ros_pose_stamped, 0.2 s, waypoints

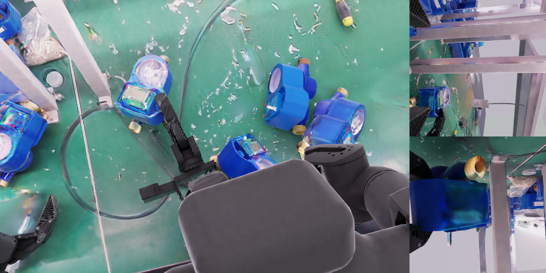R 429 68 97, 98 20 -4, 5 -3 100, 57. L 295 337 237, 84 -53 -7, -54 -84 -1, 108. Camera 68 56 1176, 23 -6 -97, -24 -97 0
right_pose: {position: {x: 0.4294, y: 0.0677, z: 0.0973}, orientation: {x: 0.469, y: 0.548, z: 0.545, w: 0.427}}
right_gripper: {position: 0.0566}
left_pose: {position: {x: 0.2947, y: 0.3367, z: 0.2370}, orientation: {x: 0.701, y: -0.208, z: 0.656, w: 0.186}}
left_gripper: {position: 0.1079}

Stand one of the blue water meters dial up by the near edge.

right_pose: {position: {x: 0.4332, y: 0.0750, z: 0.1513}, orientation: {x: 0.458, y: 0.537, z: 0.562, w: 0.431}}
right_gripper: {position: 0.0163}
left_pose: {position: {x: 0.2942, y: 0.3363, z: 0.2371}, orientation: {x: 0.699, y: -0.206, z: 0.658, w: 0.190}}
left_gripper: {position: 0.1080}
